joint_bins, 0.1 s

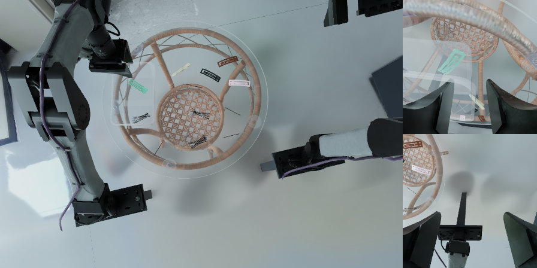R joints -10 86 110 -88 -4 -11, 273 -352 314, 45 0 -89, 3 -100 2, 87. L joints -14 133 113 -78 0 -92, 396 173 54, -14 3 -99, 97 -20 -14, 44. Camera 9 27 784, 18 -4 -98, -23 -97 0

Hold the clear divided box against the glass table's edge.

128 128 128 128 128 128 255 128 128 128 128 128 128 128
